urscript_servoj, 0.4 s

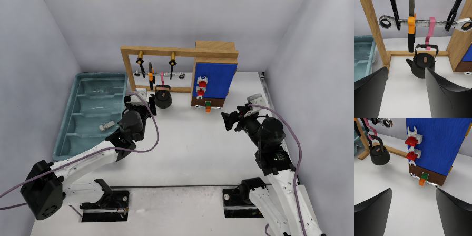R joints 10 35 38 -9 -14 -1, 266 -218 297, 91 40 -9, 40 -92 0, 68. L joints -46 68 41 27 -41 0, 340 125 282, 100 -6 1, -6 -100 1, 59. Camera -167 10 942, 53 -2 -85, -2 -100 1
servoj([0.1703, 0.6025, 0.6684, -0.1629, -0.2455, -0.0180]) # right
rq_move(67) # right
servoj([-0.7976, 1.1941, 0.7197, 0.4791, -0.7234, 0.0035]) # left
rq_move(91) # left

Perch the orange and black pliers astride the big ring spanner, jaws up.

halt
